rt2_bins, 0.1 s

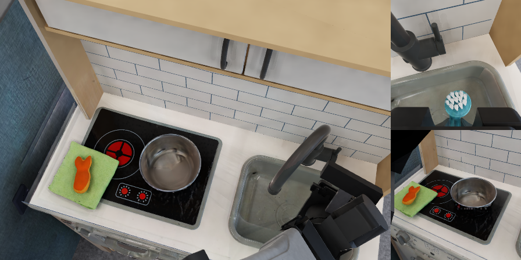R 391 -326 60, 67 -14 -73, -24 -97 -4, 15. Camera 159 -163 823, 40 12 -91, 29 -96 0

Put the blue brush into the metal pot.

0 121 135 134 130 128 121 221
